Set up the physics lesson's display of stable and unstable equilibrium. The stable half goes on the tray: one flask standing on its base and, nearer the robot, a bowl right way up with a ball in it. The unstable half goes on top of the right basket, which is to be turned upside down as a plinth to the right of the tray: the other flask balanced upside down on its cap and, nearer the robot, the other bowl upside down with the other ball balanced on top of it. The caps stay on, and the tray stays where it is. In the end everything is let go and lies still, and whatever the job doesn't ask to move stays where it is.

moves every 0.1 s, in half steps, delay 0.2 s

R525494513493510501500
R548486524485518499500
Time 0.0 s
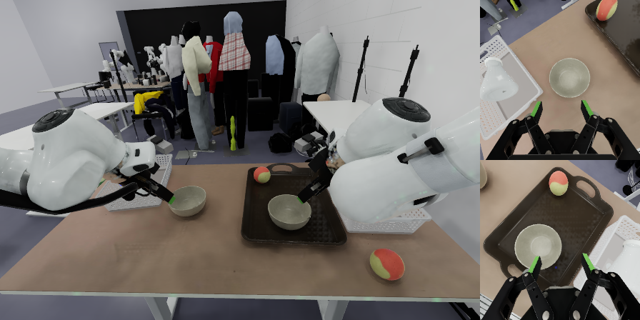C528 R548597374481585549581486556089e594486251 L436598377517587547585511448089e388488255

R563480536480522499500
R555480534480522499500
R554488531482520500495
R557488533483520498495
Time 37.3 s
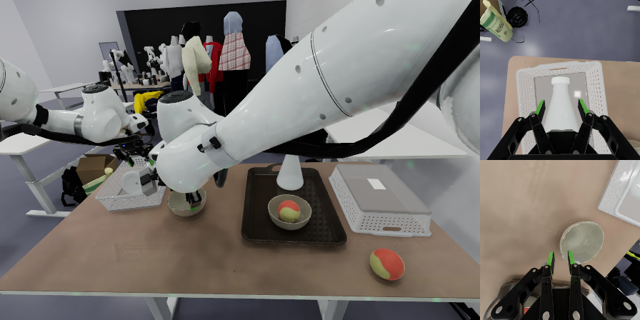C528 R458604375488597521454476585034e558507292 L394604436498594535600500506078e389502302

R496520504 L499524511
R496528507 L499530515
R496522509 L498526513
R497508505 L499508506
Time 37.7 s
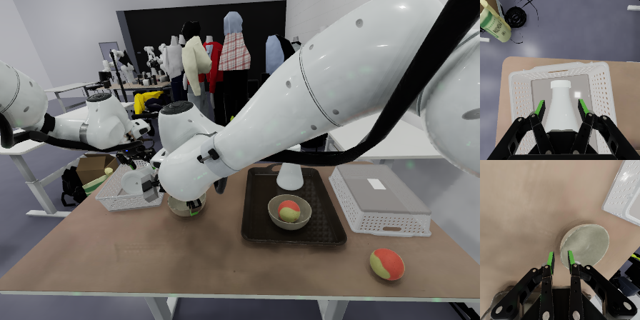C528 R457610376488597521454476585034e557509294 L394610438498593535600500505078e389505306

R497506501 L498506504
R499510502 L500510504
R500512504 L499516506
R497512505 L498514508
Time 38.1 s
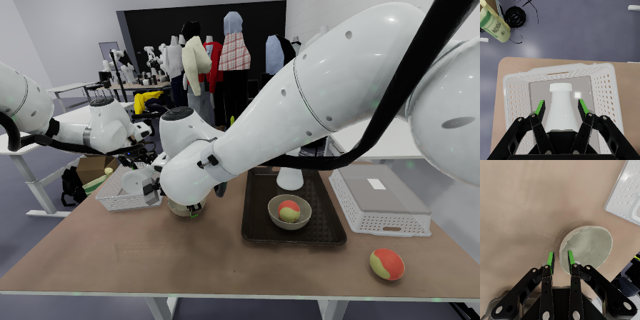C528 R456612376488597522454475585034e555511295 L394613440498593536600500505078e389507308

R496510503 L499512506
R496508503 L500508504
R499504502502500501466 L501504503500500500460
R501500503502500501466 L499500502500500500460
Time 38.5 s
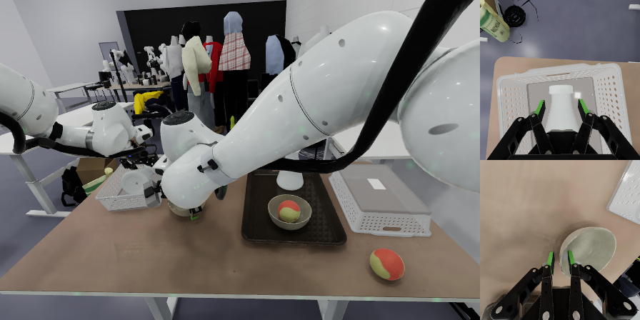C528 R456615377488597522454475585034e555512296 L394616441498593535600500505078e389509310

R500500500502500501469 L497500501500500500460
R500500500502500501479 L498500499500500500460
R500500500502500501490 L500500500500500500460
R502500501500500500494 L500500500500500500460
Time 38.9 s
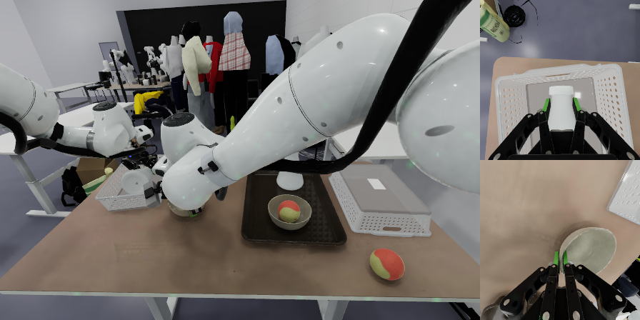C528 R456615377488597522453475585008e555512296 L394616441498593535600500505054e389509311

R502498501500500500494 L500500500500500500460
R500498500500500500494 L500500500500500500460
hold
hold
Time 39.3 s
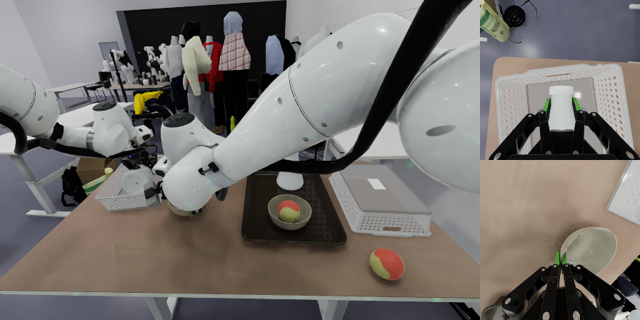C528 R456615377488597523453474585006e555511295 L394616441498593535600500505053e389509310

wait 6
R507470499496502503494 L500478500
R516440499493504505494 L500456500
R530410497487506507494 L501428498
R538410495485508508494 L500420496
R541430494481508511494 L504422496
R546444494481510511494 L510426494
